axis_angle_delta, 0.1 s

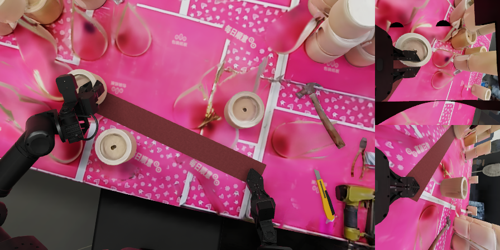R 285 -319 21, 74 26 -62, 34 -94 1, 0. L 494 273 132, 51 8 -86, 29 -95 8, 19. Camera 364 -69 1352, 4 1 -100, 17 -99 0

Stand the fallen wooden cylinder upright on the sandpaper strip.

right position: -0.4 -0.1 -0.6; rotation: -0.07 0.98 -0.19 0.9
left position: 0.5 -0.3 0.0; rotation: 0.99 0.12 0.03 1.4; gripper: 0.0
